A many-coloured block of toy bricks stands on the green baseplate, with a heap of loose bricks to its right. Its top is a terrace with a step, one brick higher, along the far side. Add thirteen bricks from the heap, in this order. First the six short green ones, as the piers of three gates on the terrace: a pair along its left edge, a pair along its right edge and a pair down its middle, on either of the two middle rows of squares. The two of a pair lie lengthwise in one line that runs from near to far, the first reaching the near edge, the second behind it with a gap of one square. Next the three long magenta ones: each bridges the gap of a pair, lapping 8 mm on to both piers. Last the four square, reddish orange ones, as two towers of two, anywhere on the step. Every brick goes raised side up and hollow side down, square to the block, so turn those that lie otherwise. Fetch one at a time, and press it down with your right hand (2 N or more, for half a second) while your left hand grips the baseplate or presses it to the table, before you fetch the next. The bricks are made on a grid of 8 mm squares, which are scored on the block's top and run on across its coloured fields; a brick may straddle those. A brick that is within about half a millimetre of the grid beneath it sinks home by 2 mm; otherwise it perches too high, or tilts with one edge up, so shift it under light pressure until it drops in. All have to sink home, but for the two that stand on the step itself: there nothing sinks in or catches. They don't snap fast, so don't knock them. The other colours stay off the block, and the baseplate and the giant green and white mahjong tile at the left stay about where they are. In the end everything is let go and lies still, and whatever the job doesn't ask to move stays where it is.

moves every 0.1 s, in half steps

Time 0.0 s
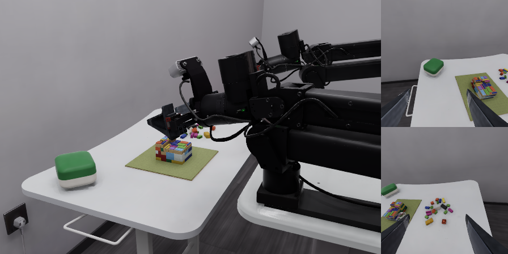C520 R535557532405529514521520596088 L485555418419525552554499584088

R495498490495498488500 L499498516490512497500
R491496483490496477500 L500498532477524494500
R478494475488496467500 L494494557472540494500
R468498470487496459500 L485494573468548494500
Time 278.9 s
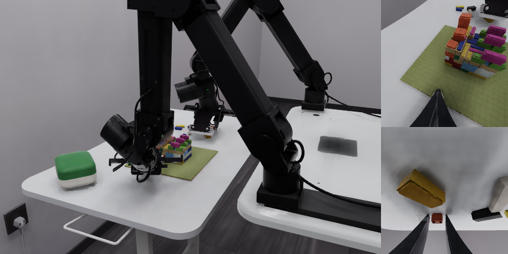C520 R517602529516590541407500536025 L473600453499557582600499502000

R502500500500500500485
R500500502500500500485
R500500500500500500491
R500500500500500500495
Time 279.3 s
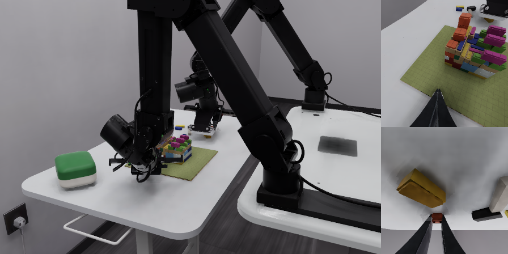C520 R517602529516590542407500536015 L473600453499557582600499502000

R500500500500500500495
R500500500500500500495
R500496500500500500505
R500492500
R502486498496500502500
R502480494490500505500
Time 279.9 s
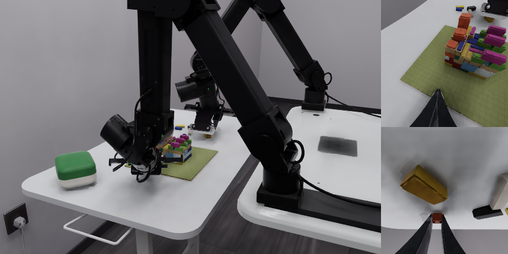C520 R517601529516590541407500536015 L473600453499557582600499502000

R503480482471500512500
R504486472453500519500
R503490460436498527500
R502492450424496531500
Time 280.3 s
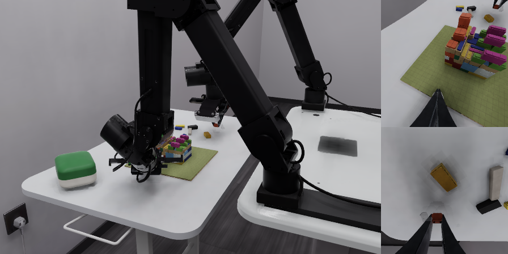C520 R520598525505599512407500538015 L473600453499557582600499502000

R502490444418496536500
R500488442416496538500
R498488440416494538500
R498486442417494540500
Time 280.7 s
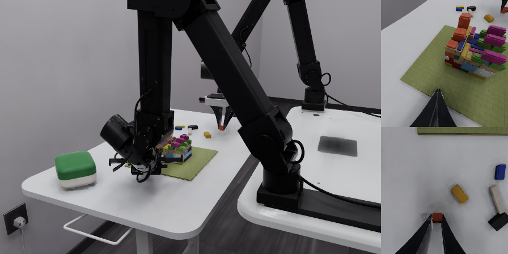C520 R524598516486591462408502538015 L473600453499557582600499502000

R498486442417496540500
R500488442419496540500
R500492450430496535500
R497494460442496532500
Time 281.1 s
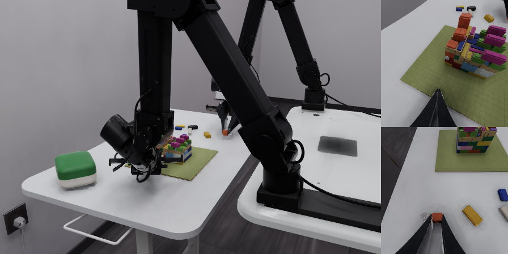C520 R526599507471561426407502538014 L473600453499557582600499502000

R494500474462496525500
R495502484475498516500
R493502490487498511500
R493504492492500507500
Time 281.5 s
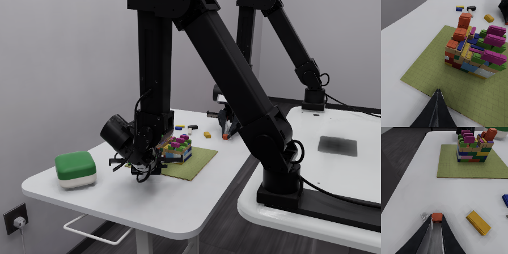C520 R525601505468550419407500537015 L473600453499557582600499502000

R496502494494500506500
R498500496494500504500
hold
hold
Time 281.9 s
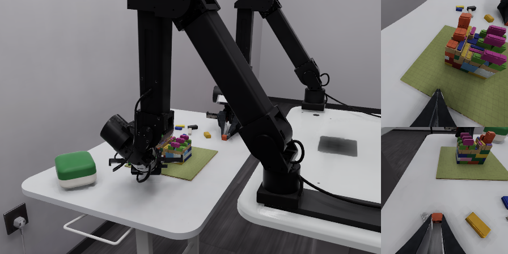C520 R525601505467547418407499537015 L473600453499557582600499502000

hold
hold
R500500498498500500514
R500500498500500500511
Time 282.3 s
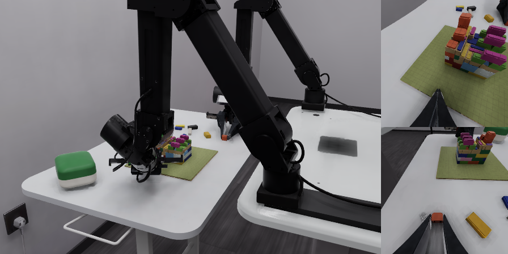C520 R525601505467547418407499537022 L473600453499557582600499502000

R500500500500500500506
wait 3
R500492500
R500486500
R500480502
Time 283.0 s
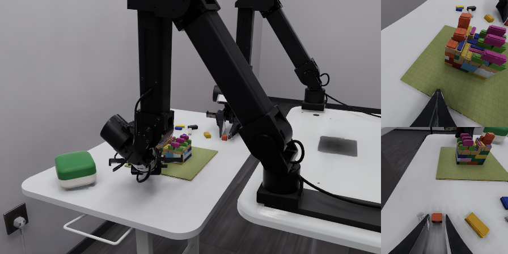C520 R525600505467547418407499537025 L473600453499557582600499502000

R502478502
R502478502508500497500
R502480500518500493500
R500486498535500484500
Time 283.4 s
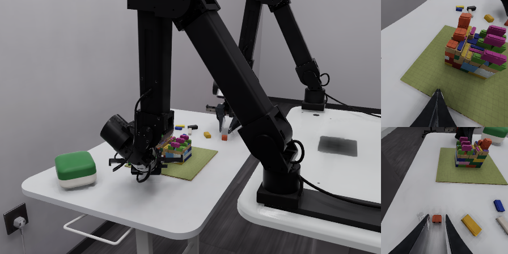C520 R524596505468554422407497536025 L473600453499557582600499502000

R500490496550502476500
R500494498562504472500
R500498500568506469500
R500498502572508469500
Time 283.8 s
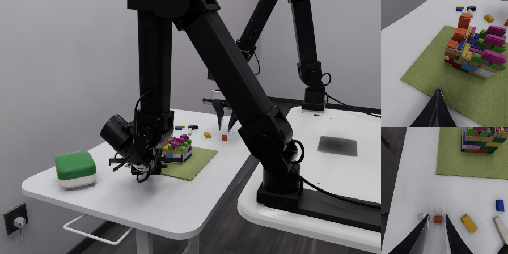C520 R524594503480584450406498534025 L473600453499557582600499502000

R502498504574508469500
R504504506566508471500
R505510508556508476500
R507516510541506481500
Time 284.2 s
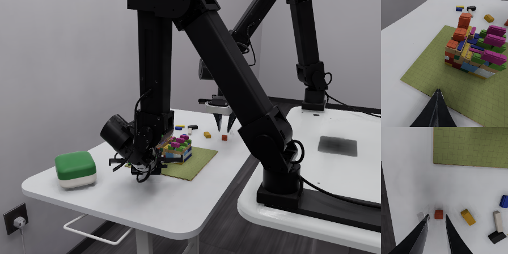C520 R524595503495599487406500535025 L473600453499557582600499502000

R503514508525504490500
R501508508514504495500
R498502506506502500500
R496498504
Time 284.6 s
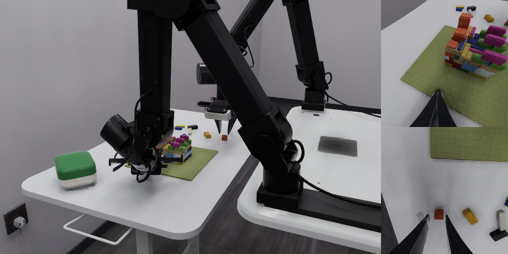C520 R524597503498600494407500536025 L473600453499557582600499502000

R498498502
hold
R498498504
hold
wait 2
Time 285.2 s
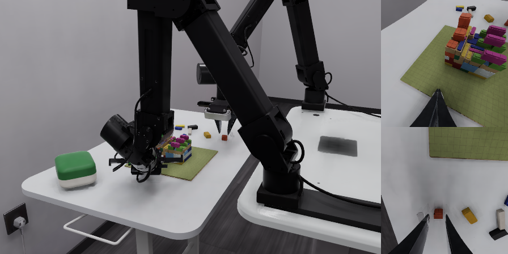C520 R524597504497600495407499536025 L473600453499557582600499502000

hold
R500502500518502493500
R500504500537502485500
R504510500553502478500
R513512507562504474500
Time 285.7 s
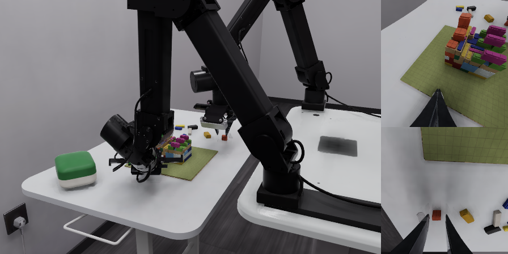C520 R523597502506598518407499536025 L473600453499557582600499502000

R513508511556504476500
R515504513545504481500
R511508515525502488500
R511512515512500493500
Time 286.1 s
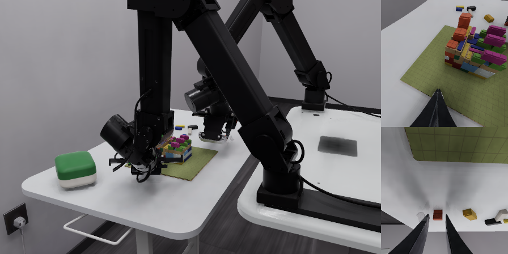C520 R524599503515590540407500537025 L473600453499557582600499502000

R507514514506500498500
R505514512
R505512510
R505508508
